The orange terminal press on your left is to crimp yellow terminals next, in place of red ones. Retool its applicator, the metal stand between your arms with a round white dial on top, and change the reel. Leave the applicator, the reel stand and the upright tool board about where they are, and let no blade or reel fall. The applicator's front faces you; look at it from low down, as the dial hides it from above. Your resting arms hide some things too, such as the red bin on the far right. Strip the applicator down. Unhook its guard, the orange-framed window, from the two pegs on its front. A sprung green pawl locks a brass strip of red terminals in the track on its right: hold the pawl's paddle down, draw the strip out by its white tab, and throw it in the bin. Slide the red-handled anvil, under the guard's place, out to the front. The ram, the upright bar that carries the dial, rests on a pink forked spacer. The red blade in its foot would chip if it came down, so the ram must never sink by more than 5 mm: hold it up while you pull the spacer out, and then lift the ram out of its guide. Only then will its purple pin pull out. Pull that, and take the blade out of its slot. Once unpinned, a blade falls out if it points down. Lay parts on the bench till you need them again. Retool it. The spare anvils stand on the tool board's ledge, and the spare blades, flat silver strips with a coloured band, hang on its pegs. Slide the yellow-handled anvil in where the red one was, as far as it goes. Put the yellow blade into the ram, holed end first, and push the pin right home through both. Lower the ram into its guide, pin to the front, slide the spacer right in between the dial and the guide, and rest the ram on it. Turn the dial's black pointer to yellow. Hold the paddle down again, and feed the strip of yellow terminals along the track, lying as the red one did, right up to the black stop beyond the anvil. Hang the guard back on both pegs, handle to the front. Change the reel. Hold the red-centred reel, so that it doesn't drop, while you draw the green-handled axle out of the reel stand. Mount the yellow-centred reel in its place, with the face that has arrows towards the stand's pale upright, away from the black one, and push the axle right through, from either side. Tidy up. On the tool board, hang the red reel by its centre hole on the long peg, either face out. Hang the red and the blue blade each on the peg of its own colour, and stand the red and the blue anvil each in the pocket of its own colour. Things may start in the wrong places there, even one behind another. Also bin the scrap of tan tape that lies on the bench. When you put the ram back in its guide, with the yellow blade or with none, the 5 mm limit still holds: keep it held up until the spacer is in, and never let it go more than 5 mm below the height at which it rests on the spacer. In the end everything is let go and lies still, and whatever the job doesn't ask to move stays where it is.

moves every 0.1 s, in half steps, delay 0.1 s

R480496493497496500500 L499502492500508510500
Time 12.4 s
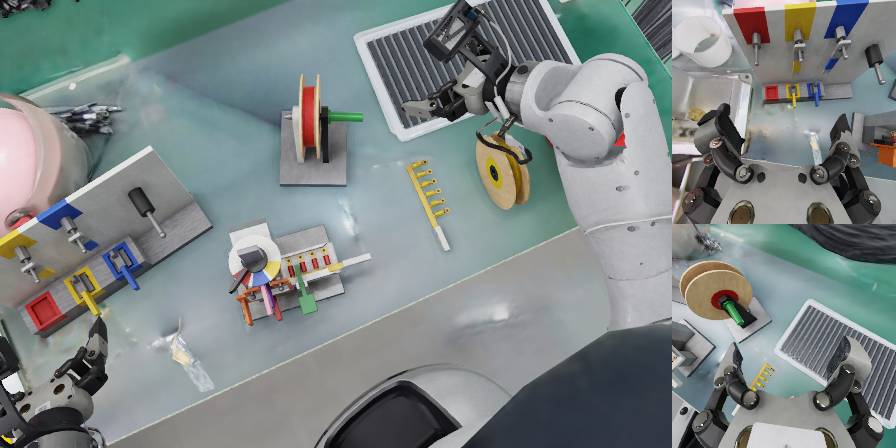C575 R530686355432555548556497583121e600677258 L415682257456558569583498555121e485674159

R461494486497494500500 L500502483501514518500
R425484474496488502500 L499510464499522532500
R403478463493484502500 L499512454498530540500
R383462456491478508500 L499520440496538546460
R378454453492474511500e465492551 L499520434496544549460
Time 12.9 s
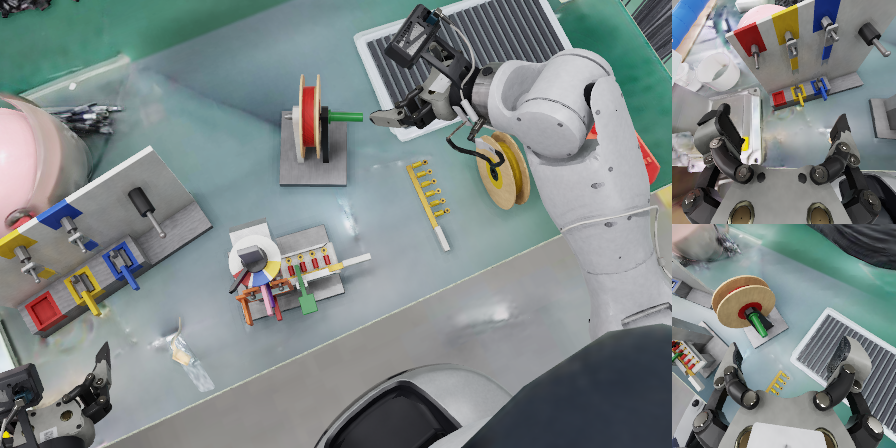C575 R515683348428557539548501588121e595677263 L413682252458544579591520537115e485669144

R382446448495476506500e468488556 L498526429493544547460
R393446443498478499500 L498526429492544544464
R399448441499484492500 L500518436490540537476
R405452440501490486500 L501514441489536532489
R414460444500494483500e457470565 L501502458492528524500
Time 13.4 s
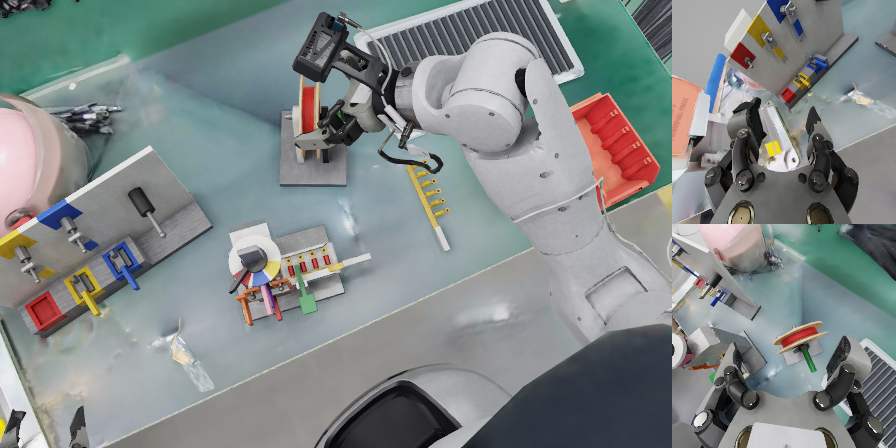C575 R489673334424560524534506594121e583674275 L411683239476533591583556501056e479654122

R422466447500494483500e465462571 L501502466494520518500
R436476455504496478500 L500500483497510510500
R436476455503498480500 L497504490
R431476449500496480500e478410608
R441482459502498477500e477388615
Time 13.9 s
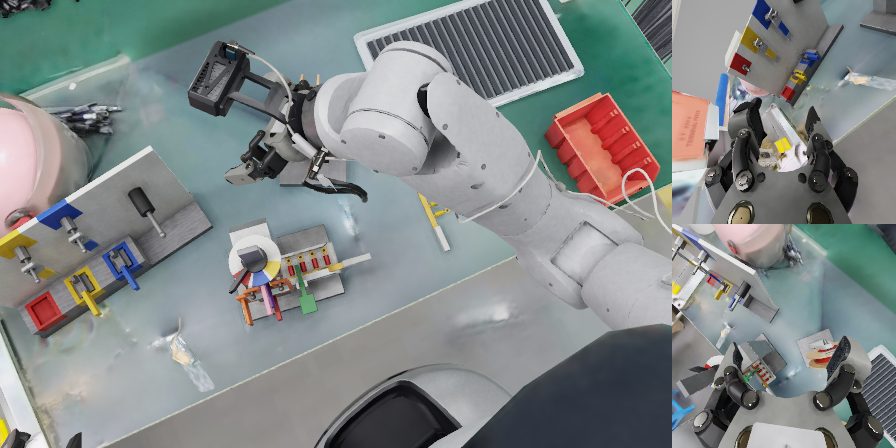C575 R471666320434572520532504595121e572664290 L411683234484534593576564490056e475647117

R448486469505500479500
R449488468506498482500
R447502454504496488500e448438526
R447510451506494492500e450456510
R444528434506488495500
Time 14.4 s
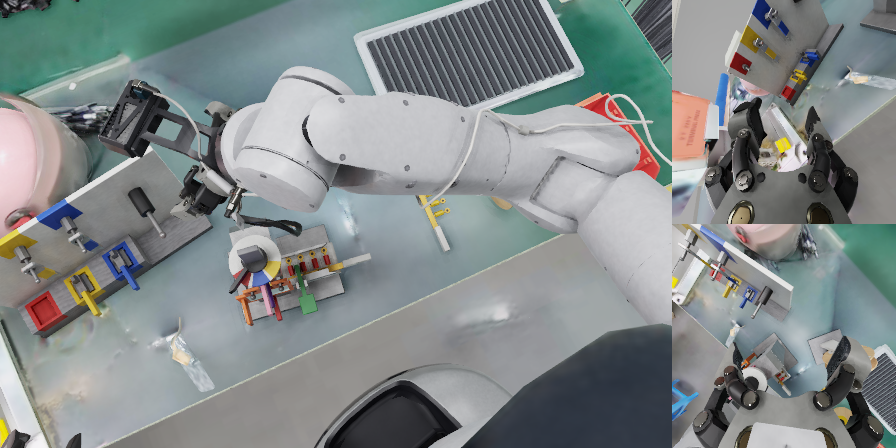C575 R458666309445581520531498595121e562645305 L410683234484534593576564490056e475647117

R439538418508484496500
R436546398510484497460
R436548388510484497460e439488472
R445556382508488499460e441488469
R455556392510494497460
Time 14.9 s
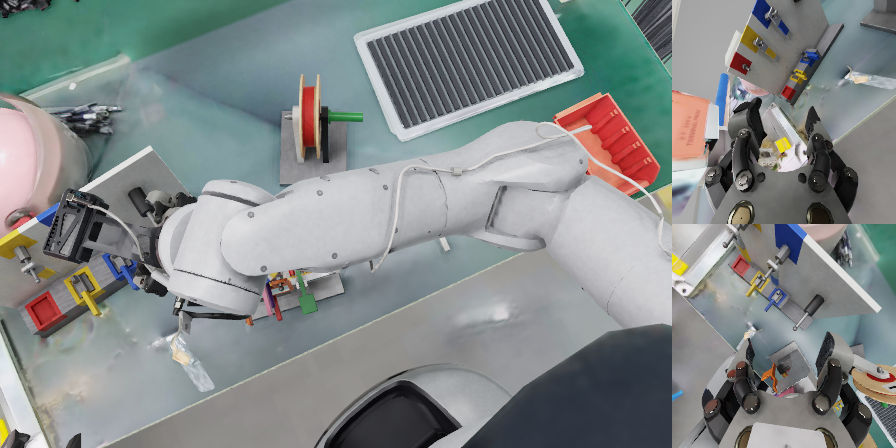C575 R444676288445581520520490597085e549644299 L410683234484534593576564490056e475647117

R473576398506500492460
R487594403499504487473
R501612418495508484489
R507616430493510482500
R513606445495510484500
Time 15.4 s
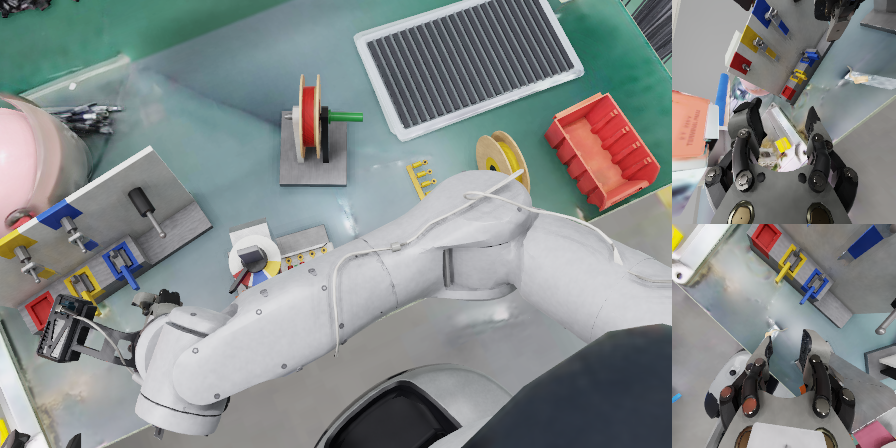C575 R440697266453585523523487596038e538647287 L410683234484534593576564490056e475647117

R515592456493508485500
R511568468496506489500
R509552477496506492500
R503526485
R502510494
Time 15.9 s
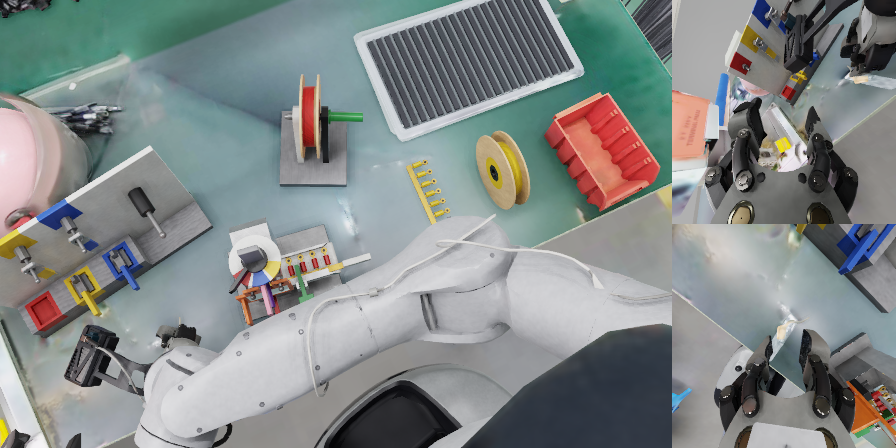C575 R442715258463590522528488595038e536653277 L410683234484534593576564490056e475647117

hold
hold
R501514496498494499500
R499528494498490499500
R501540498
R500546503
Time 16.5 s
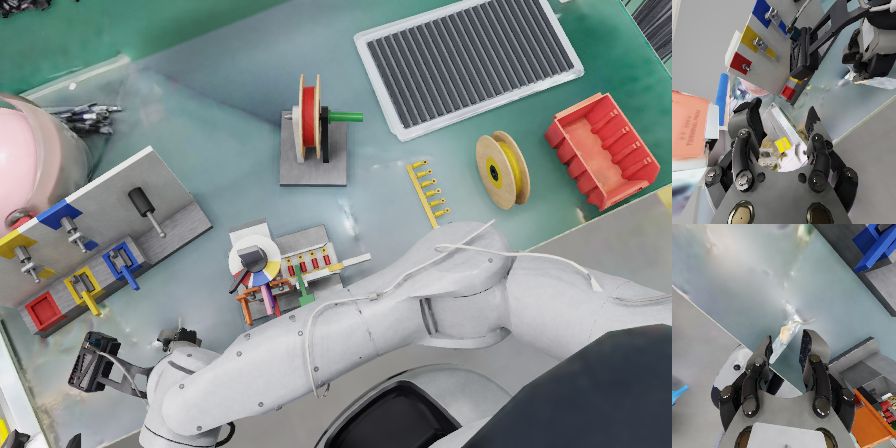C575 R442719257462590520524488596038e536654276 L410683234484534593576564490056e475647117

R499542502
R498534499
R498518499500500500462
R501508498500500500462
R500500497500500500475
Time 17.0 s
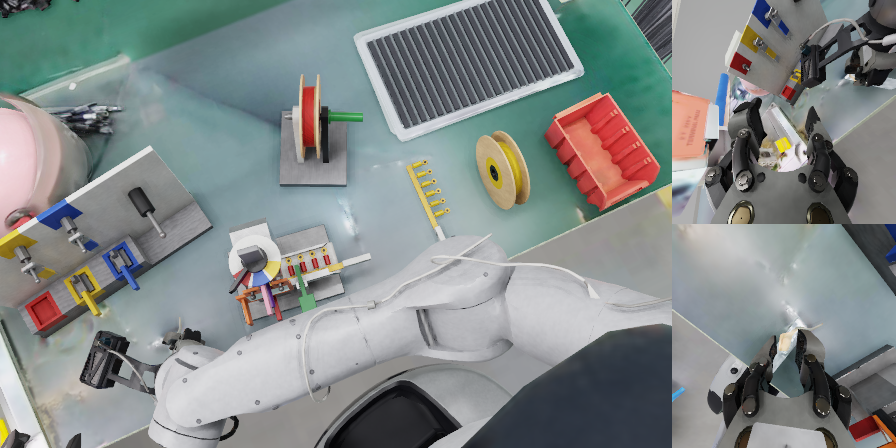C575 R442726258462590520524488596020e537656273 L410683234484534593576564490056e475647117

R501500498500500500487
R501502498500500500488
R501502498500500500488
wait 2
R500480500
R500460500
R493434510500500503492
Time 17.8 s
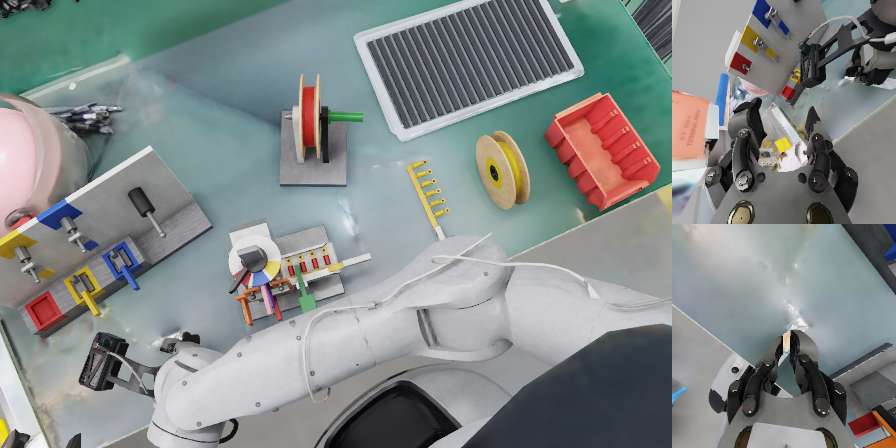C575 R442724257463591520524489596004e536655274 L410683234484534593576564490056e475647117

R485420521
R472402541500504510500
R461388556499506514500
R469382569498506516500
R477378572497506518500
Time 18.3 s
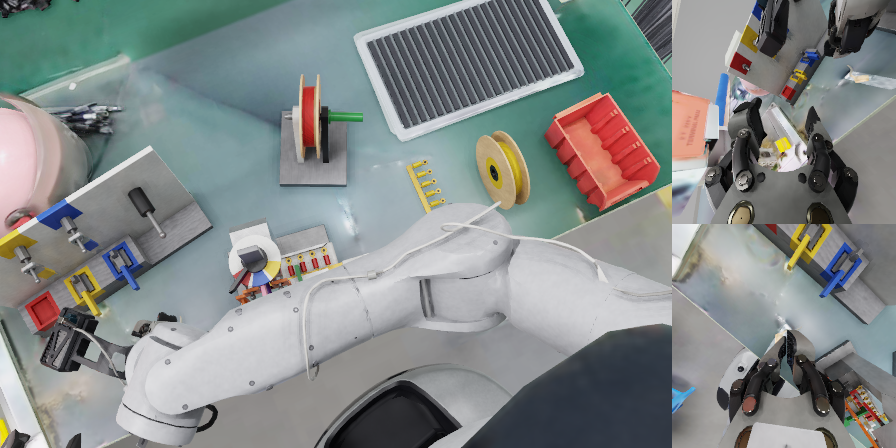C575 R437703264458588520527491596000e536649281 L410683234484534593576564490056e475647117

R501384583497506520500
R520390591499508522500
R542408601501510523500
R555420608502512524500
R563436613506512522500
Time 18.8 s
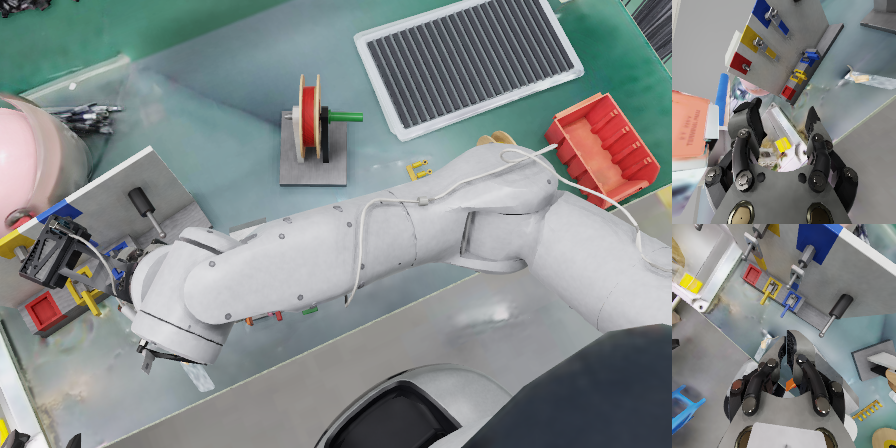C575 R439677284443580521533498594000e545644296 L410683234484534593576564490056e475647117

R565448617510514520500
R562458615510514517500
R558464610511514516500
R560474587506512512500
R561484565501510508500
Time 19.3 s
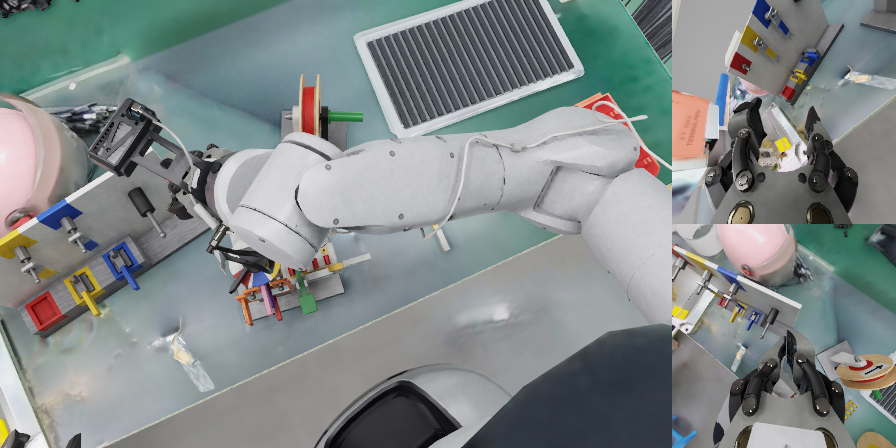C575 R453665310434567533543498590000e567646306 L410683234484534593576564490056e475647117

R583494549488514513500
R604500542476518519500
R625514543473522520500
R634522544474522518500
R638530542478520513500e639534433
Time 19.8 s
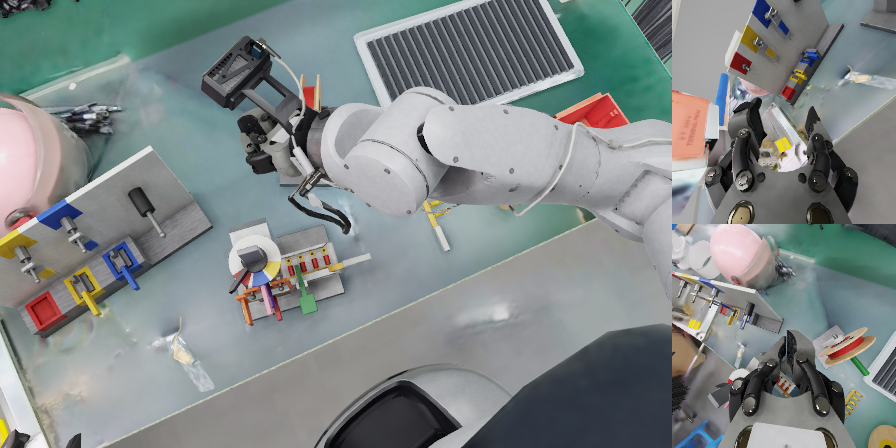C575 R475664320429562532554519582000e592652303 L410683234484534593576564490056e475647117

R637532544483518510500e630524424
R634538537488516506500
R636540538492514501500
R636542535496512495500
R636542535500512493500
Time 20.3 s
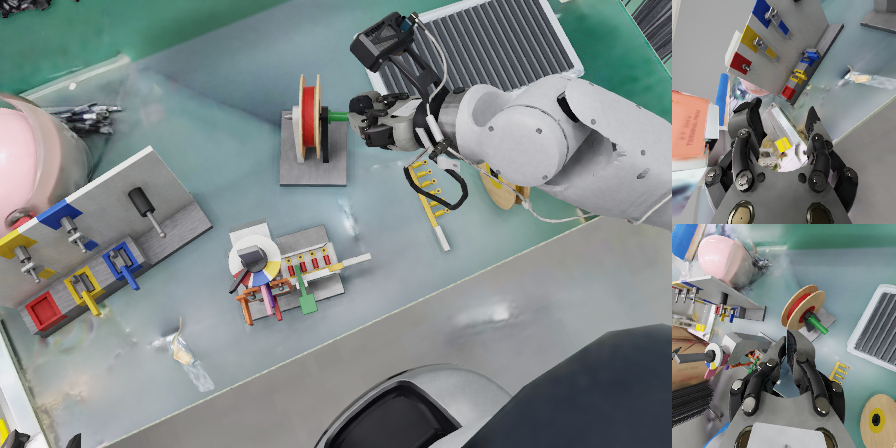C575 R506670330428560534561533572000e622654286 L410683234484534593576565490056e475647117

R634542527503512490500
R635546525502512487500
R633542521503510485500e545496402
R637542519503512485500e532500399
R637540516503514485500
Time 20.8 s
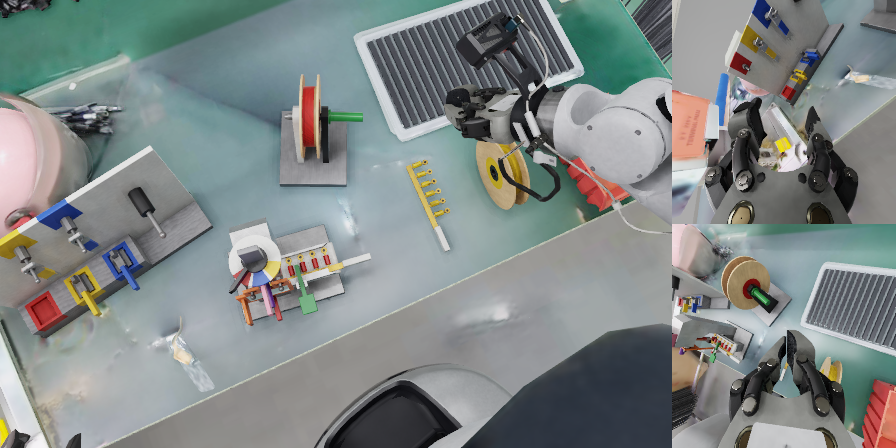C575 R538680337437565542570525567000e640648265 L410683234484534593576565490056e475647117

R637540514503512482500
R637538509504512481500
R638536508504514481500
R639536503503514482500 L517506507505510504500
R639534500501514481500e498490429 L533514512510518507500
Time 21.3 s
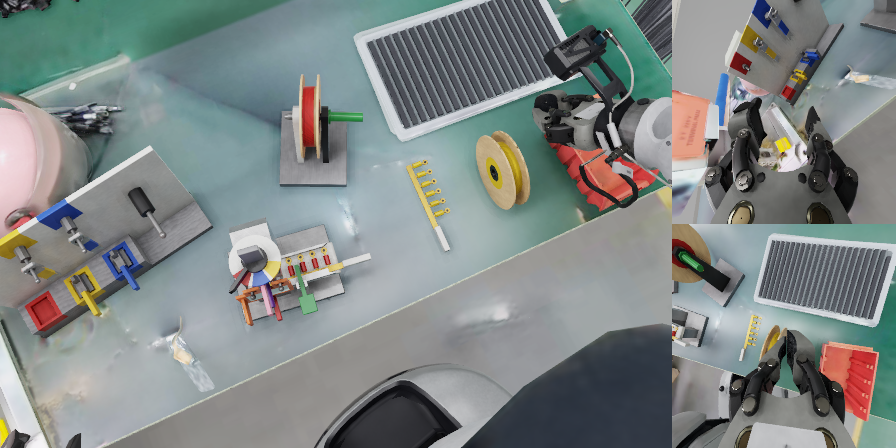C575 R571689340451571550578510562000e645645244 L411683234485533593575565489056e475647117

R630532496501514481500e495492439 L557528530517528515500
R618530495499514484500 L576532546525534523500
R595530493498512489500 L592538560530542527500
R576528494498510489500 L597540567532544531500
R546532494498508493500 L598540570531546535500
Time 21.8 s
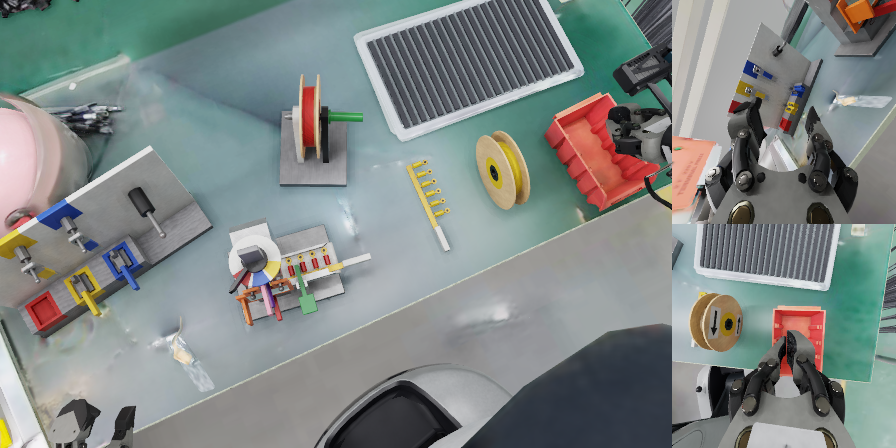C575 R599697339466577555585499553000e644643232 L427688246508512599556582486056e469651123

R527534497500506497500 L599540571532546538500
R510552497 L595540567529546539500
R502568497 L593540563524546538500
R497562498 L576534551521540533500
R496550499 L565528543517532527500
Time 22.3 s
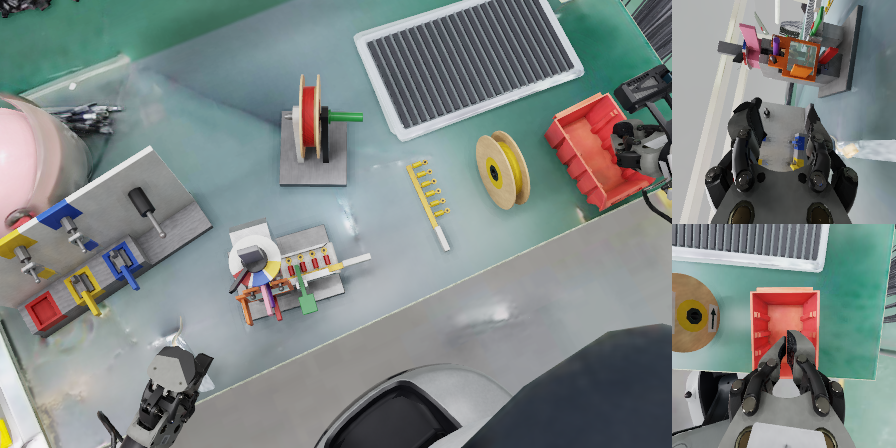C575 R605709339470578556586497550000e643643230 L451695264546497589519598493056e462662141

R496526502500498500526 L546520532510524520500
R499508502500498500526 L537514524507518515500
R496498505500500500520e494510501 L518506513504510508500
R498496503e493510500 L510500507
R498496503 L502498504
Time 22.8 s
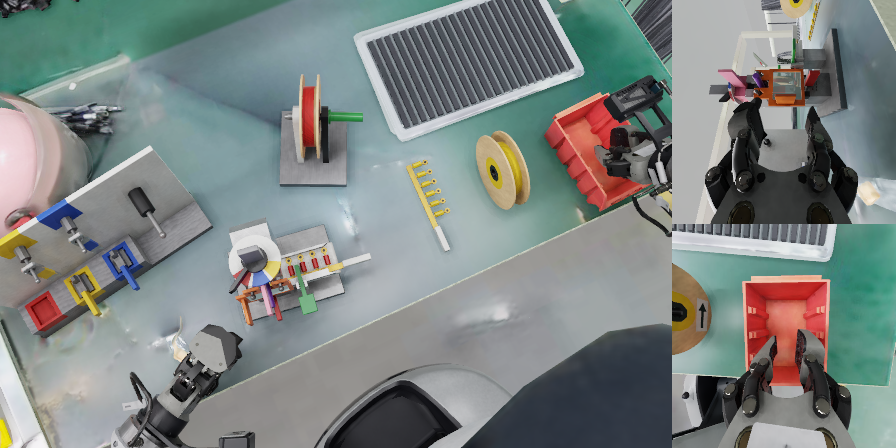C575 R605714338470578555586497551025e642645231 L461699270561499579504600498056e459665152

R499496504 L503498502
R499496504 L503498502
R499498504 L503498502
R499498502 L503498502
L503498502
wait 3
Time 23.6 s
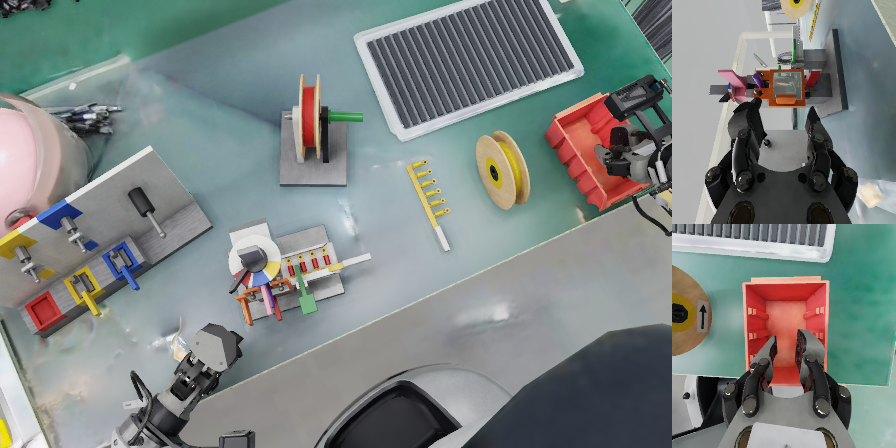C575 R604714339470578555586497550025e642646231 L461698271561499579504600498056e459666153

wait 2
L512500514
L525500526502500501500
L532500534
L529498534
L516498522501500498460
L504500508500500500460
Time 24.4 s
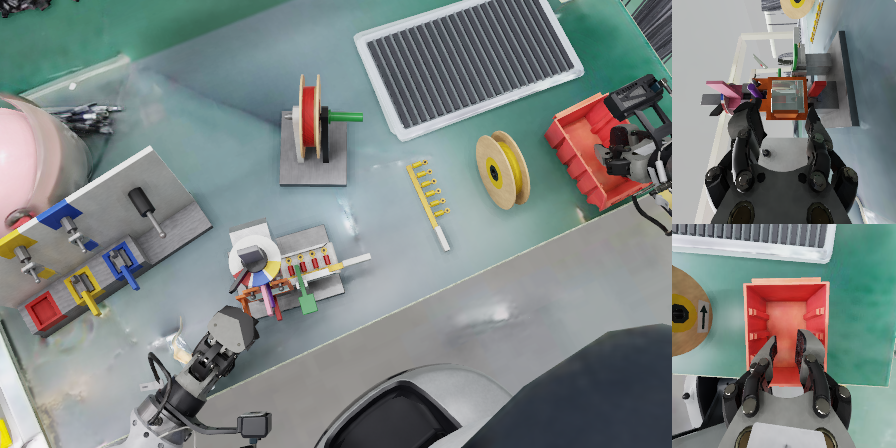C575 R604714339470578555586497551025e642646231 L467698277561498579504600499050e460667156

L498502499500500500460
L498502499500500500466
L498496499500500500467
L498492499500500500467
L498492499
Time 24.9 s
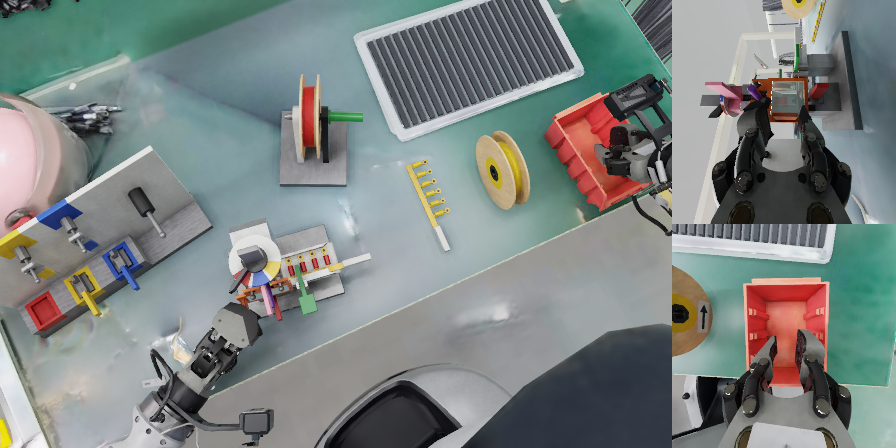C575 R604714339470578555586497551025e642646231 L467698278561498579504600500034e461668157

hold
hold
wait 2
L499502494
L502502491500498497490
L504502488
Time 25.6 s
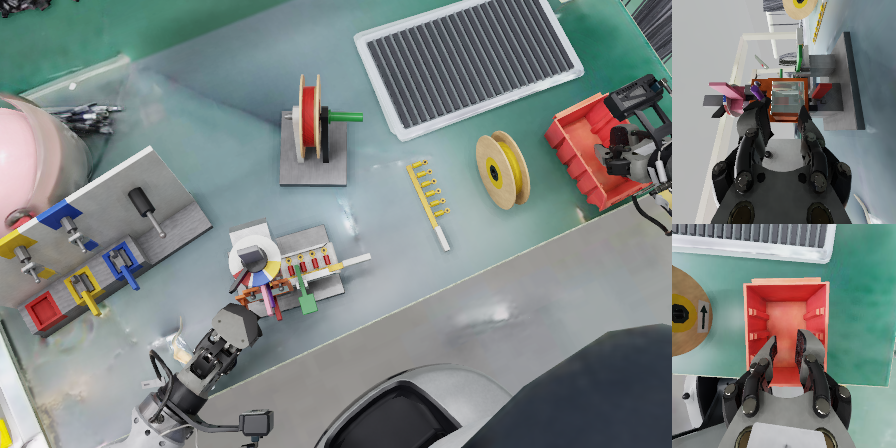C575 R604714339470578555586497551025e642646231 L467697277561498579505600500034e461667156

L503500485
L503500485
L501500488
L502500494
hold
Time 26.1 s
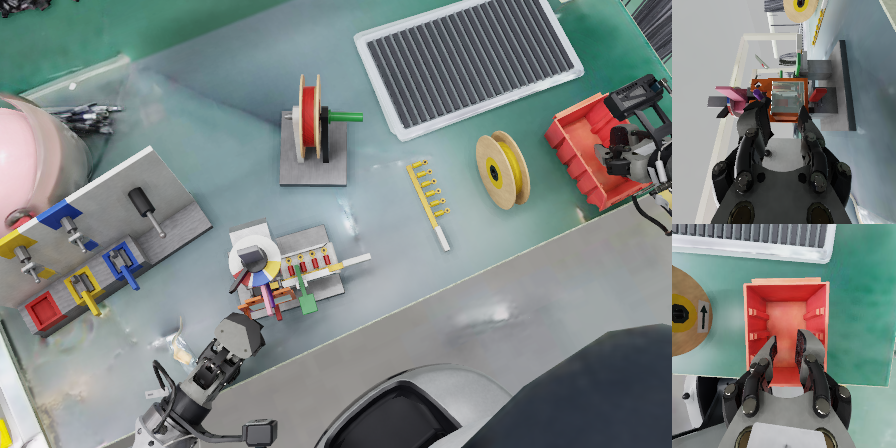C575 R604714339470578555586497551025e642646231 L468698274561497580506600499034e461667153

hold
hold
R500480500 L505500484
R499460502 L509500467
R500440503 L506502458496496495490
R502434501 L501500458494492491490
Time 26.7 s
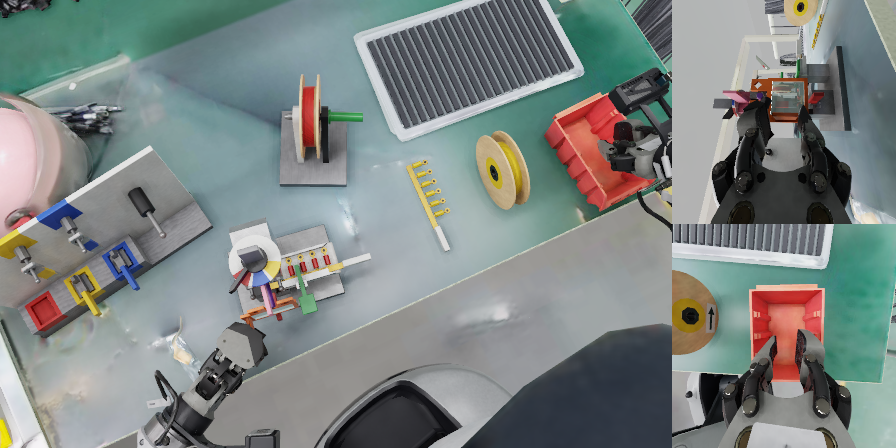C575 R604708339470578555586498550025e642645231 L469697270560497580506600500034e462666149

R489442504504496501500 L483504463491482481490
R478456506505494504500 L465504467487472473490
R445466507504492508500 L445510467481462461490
R416466510507490510500 L431510466480456453490
R382468508508484516500 L424514469479456447490
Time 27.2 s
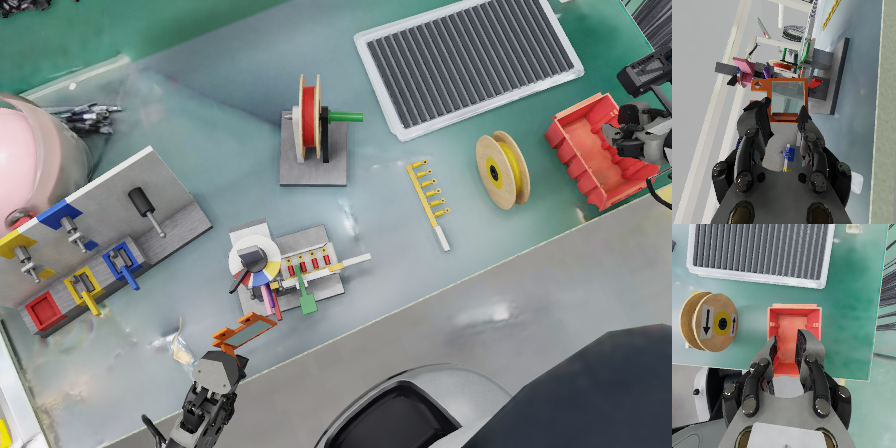C575 R597696340465575556585499553025e643645232 L459699260538494592531595494034e468662137

R368470507507480518500 L423514473480456446490
R364472502504480518500e486534549 L424516481480456446490
R362474498501478518500e482536554 L427516484480458446490
R362474492501478516513 L428514487482462447490
R363474491499478514513 L430514491482464447490
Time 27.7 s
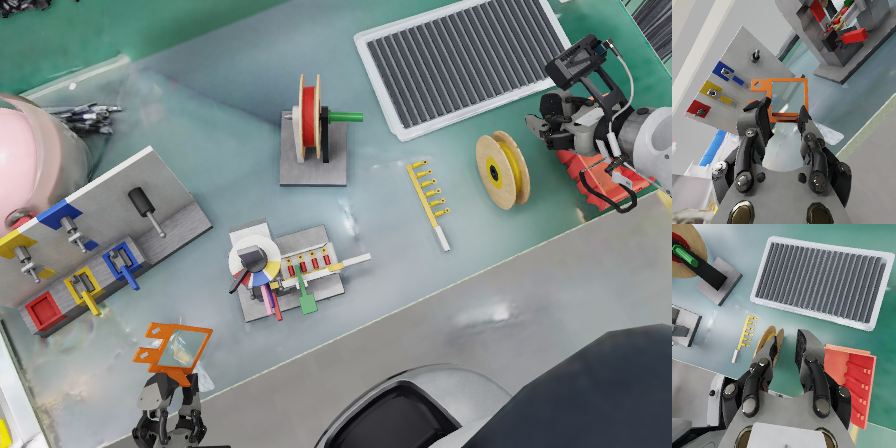C575 R566690340447567552575509566027e640651243 L440707252498504600574567499034e477660129

R363474484499476512509 L432514495482466447490
R365474480498476509500 L435512497484468448490
R366474476498476506500 L438514499482470447490
R367472474498476506500 L440514503482472447490
R370470471499476502500e446516597 L448506509483478453490
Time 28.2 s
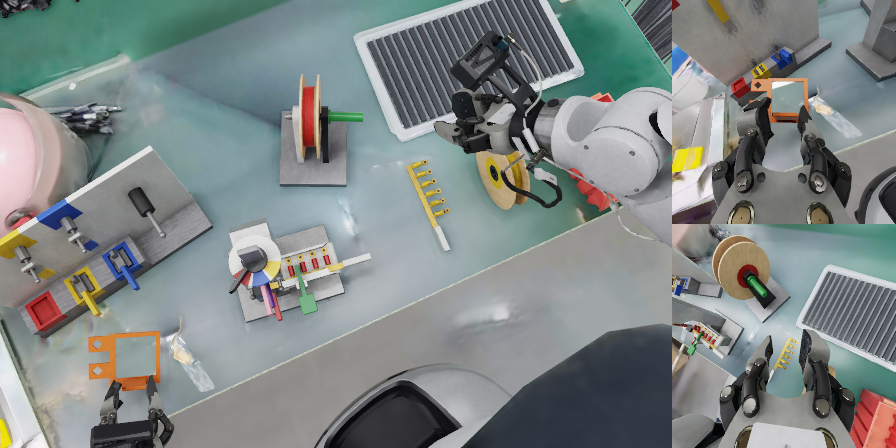C575 R533684335432563539560516578038e635655263 L426715248477530593596525516034e482661130

R373468471498478499500e432518596 L454502511482482457490
R371462470501478498500 L466498509482486467490
R372462468504478495500 L477492508482490474490
R373460466503480492500 L493494502484492488490
R371456462503482490500 L501492496487494501490
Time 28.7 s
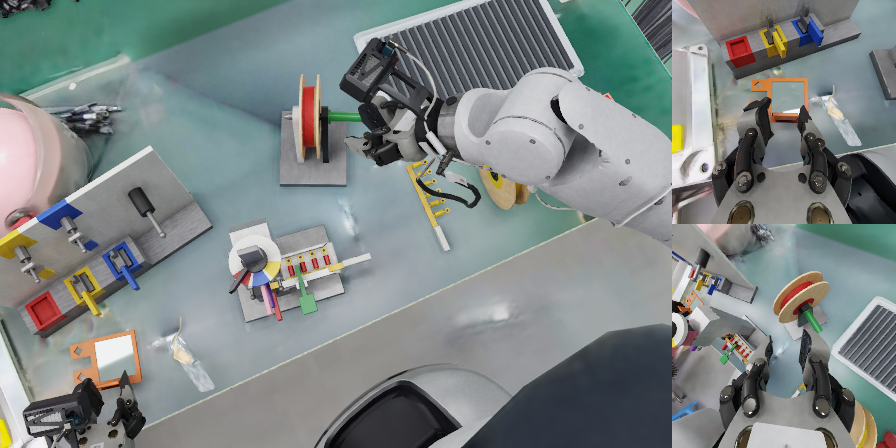C575 R503678327429566525546515588038e616658286 L420717247478553581596498528034e481665137

R371454460505484486500 L506516495491494498490
R370452457506484485500 L508534499495494496490
R374454455507486480500 L506542499
R379454455508486479500e356430558 L503538502
R395460457509488482500e381422547 L502524504
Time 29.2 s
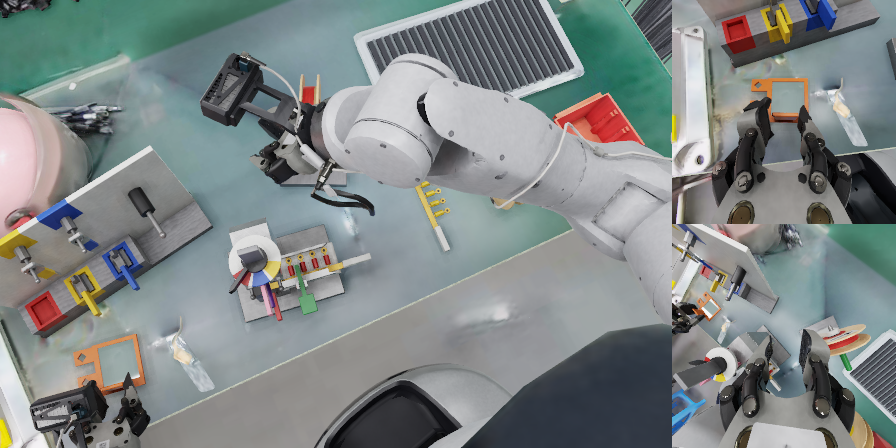C575 R474669317438576520536506593038e582655301 L420722246474558577595499532034e482666138

R414468469510492483500 L504508505
R430490463504494488500 L504498505501502498522
R436506455498496493500 L502500504501502498522
R443534433492494494500e450478493 L500500503500500500519
R444550411488492493500e454482488 L499500502500500500505
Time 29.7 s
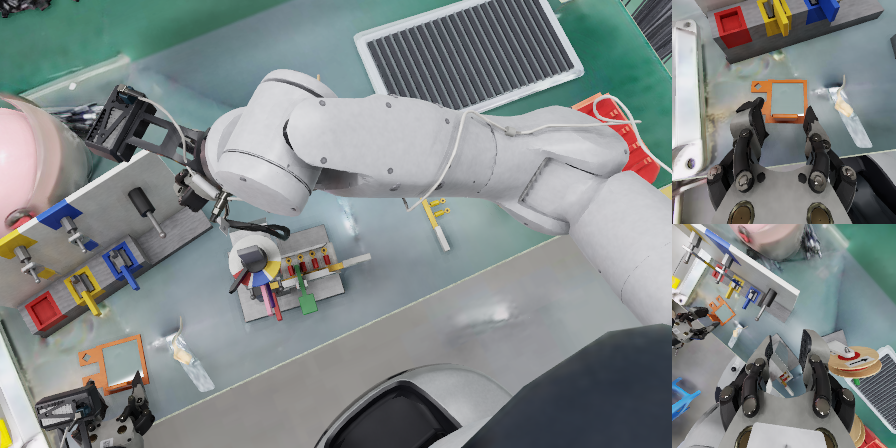C575 R456666307446582518531500595038e559644304 L421724246475559577595498532052e482666138

R451560402490488490500 L503492490
R452562393491486488500 L508484479
R455568385495488484500 L512476464
R461572384499490482500e432484460 L515472456
R472584393500496480500e435484457 L511476461
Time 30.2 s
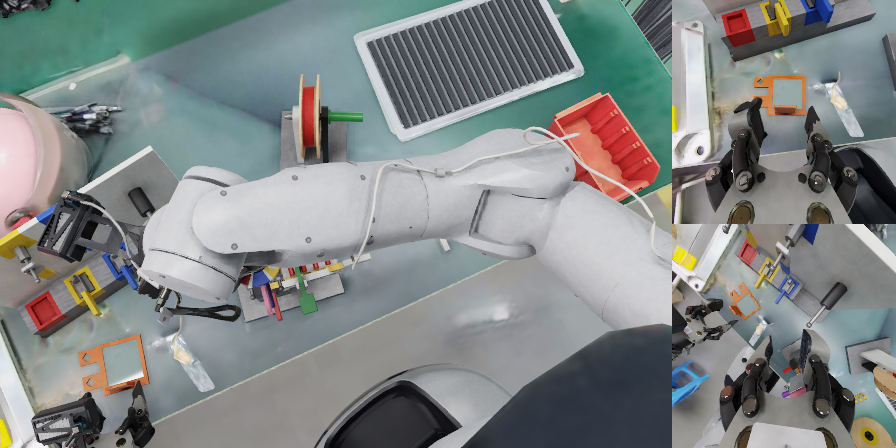C575 R444681282453588507523504597038e545643297 L422720241475558577595498532055e484664134

R479590410503502480500 L510482470
R493604422499508477500 L506492485
R502612427497512478500 L502498494
R509604447497514480500
R512592457496514485500
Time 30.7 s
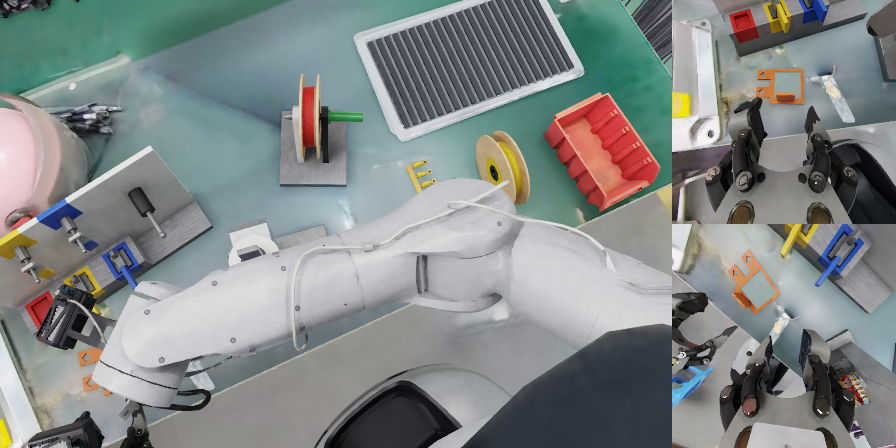C575 R441703263470595509529500596038e533643284 L424717236475558577595498532055e487661130

R510570473496512489500
R511554478497508490500e488502476
R507528488499504494500e492496491
R503510500
hold
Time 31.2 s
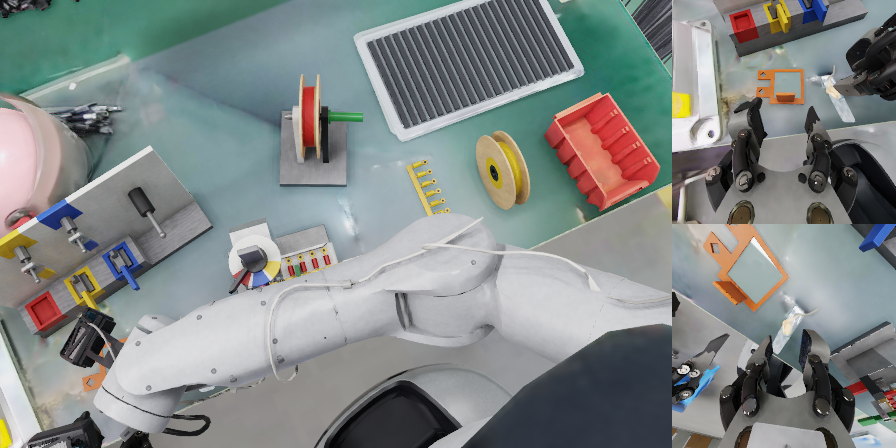C575 R443716257478597508535500594038e530646276 L424717236475558577595498532055e486661130

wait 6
R500514500500498500500
R503528500500494500500
R505540496
R504542495
R501540496
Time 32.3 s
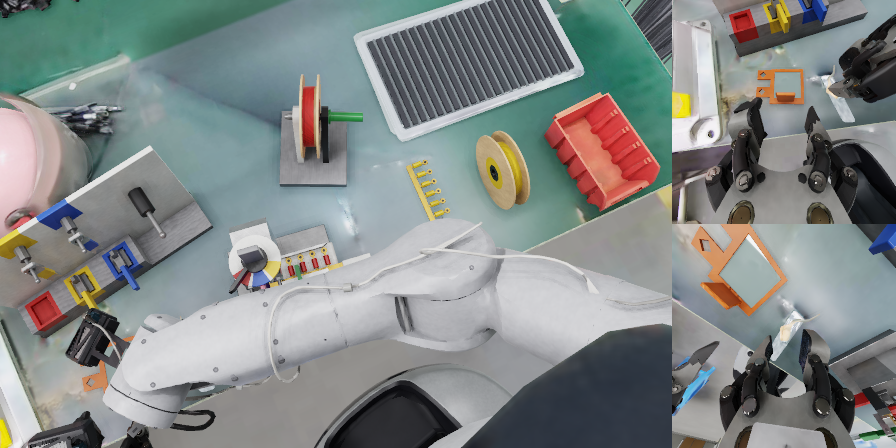C575 R443721258477597509533499594038e530647275 L424717236475558577595498532055e486661130

R500536493
R500522493498500499462
R502508494498500499462
R500500493497500500474
R502500494497500500486
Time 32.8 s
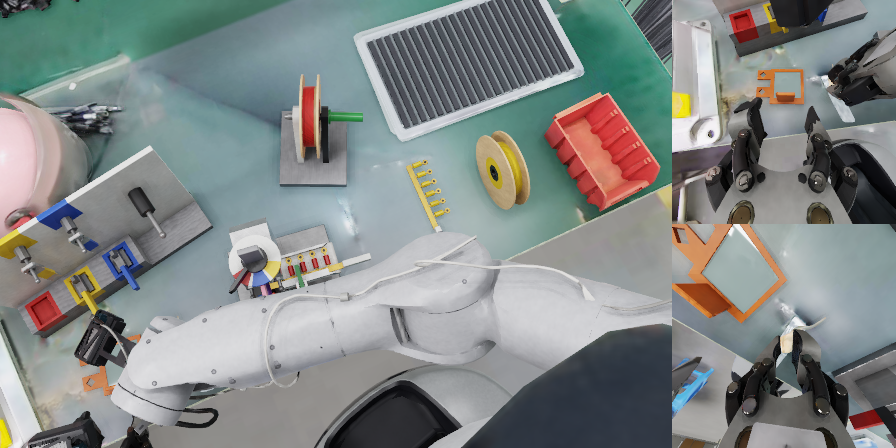C575 R443727258477597509533499594015e530649272 L424717236475558577595498532055e486661130

R501502496498500499486
R501502498498500499486
hold
R501498496
R501500496
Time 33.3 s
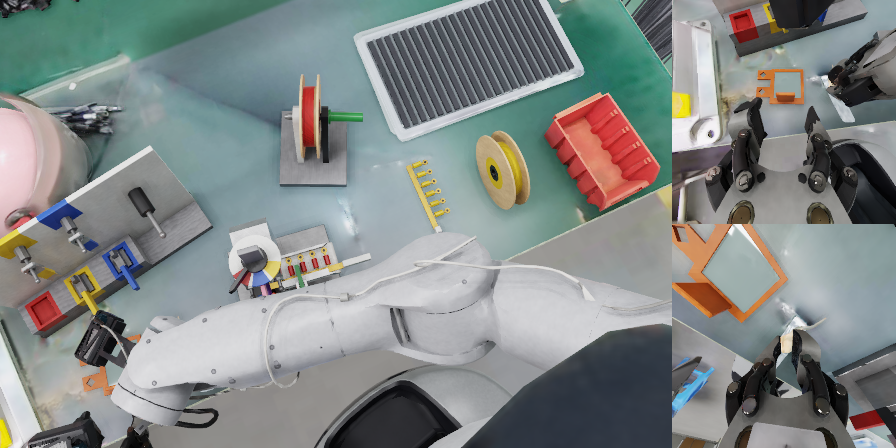C575 R443727258478597509533499594014e530649272 L424717236475558577595498532055e486661130

hold
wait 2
R501484498
R501468498
R497458500
R498460503
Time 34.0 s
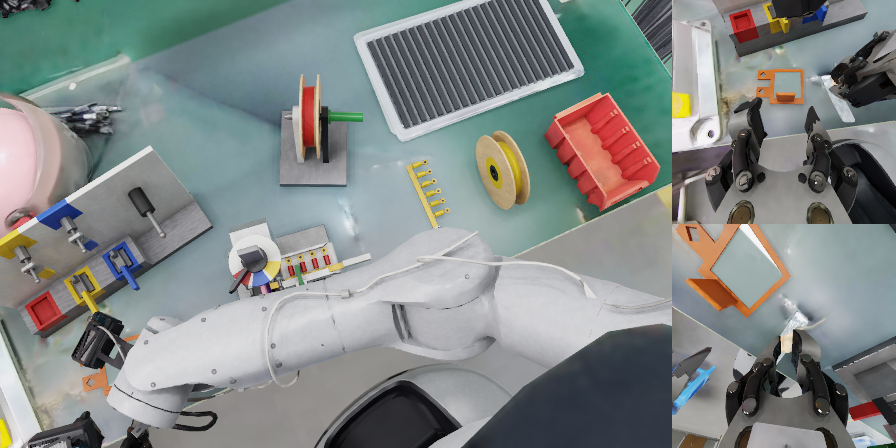C575 R443723257478597508533500594014e530648273 L424717236475558577595498532055e486661130

R498476503
R496490505
hold
hold
hold
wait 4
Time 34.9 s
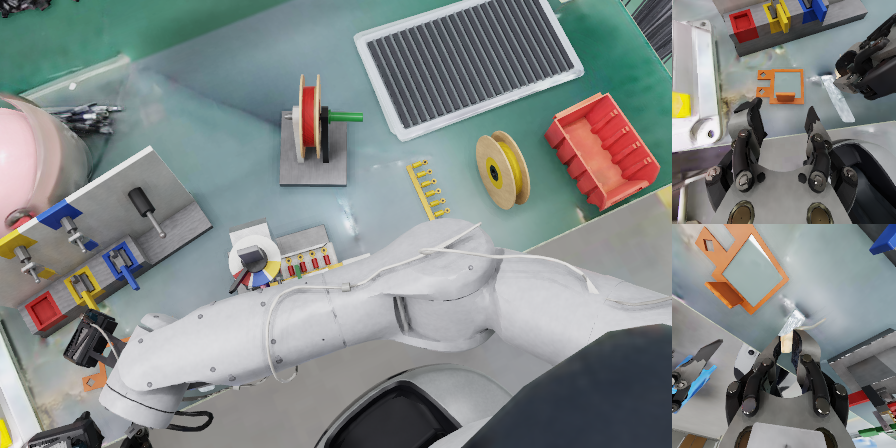C575 R443720257478597508533500594014e530646276 L424717236475558577595498532055e486661130

R501480506500498503490
R500460510501498506490
R499424524502498511490
R498400536505496514490
R492382554507496520490
R487380565508496523490
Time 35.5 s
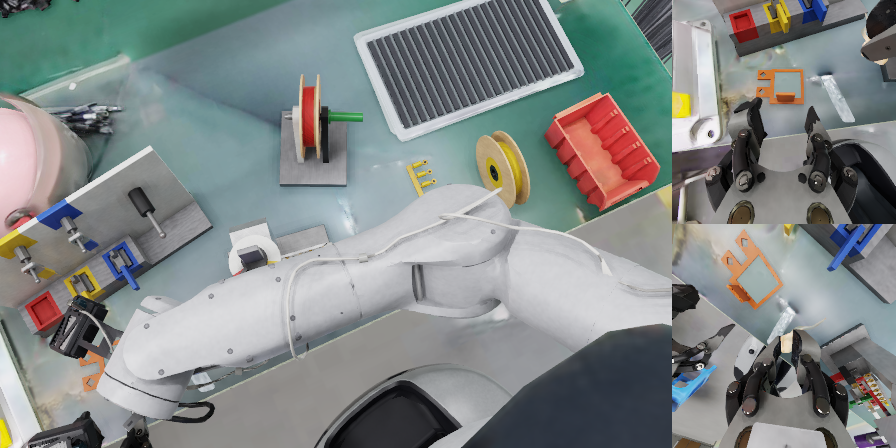C575 R443704262470595509530501595014e533643285 L424717236475558577595498532055e486661130

R489390586511498526490
R489400599514500528490e542462568
R503416614516506529490e559472568
R514426622517510530490
R533438624516514529490
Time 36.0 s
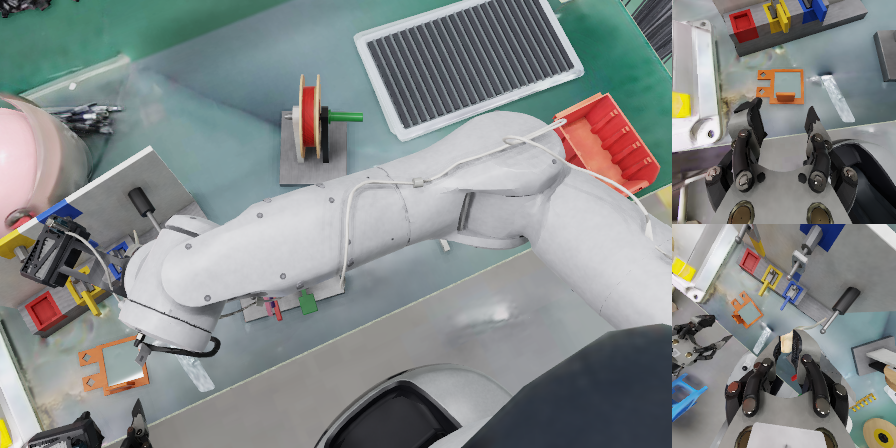C575 R440679284449584518531498595014e544636300 L424717236475558577595498532055e486661130

R547442619514516528490
R561452609511516526490
R570458601509516522490
R573472579504514515490
R573480559500514510490e578530505
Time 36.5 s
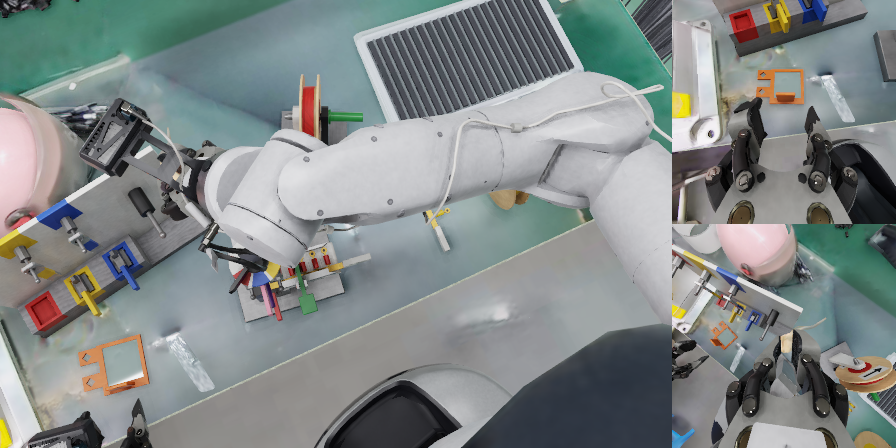C575 R452665311435568533543497590014e566637310 L424717236475558577595498532055e486661130

R589498541484520511490e586544491
R605512533469528512490
R623526536466530512490
R628528539468528513490
R635538540472526511490e630548442
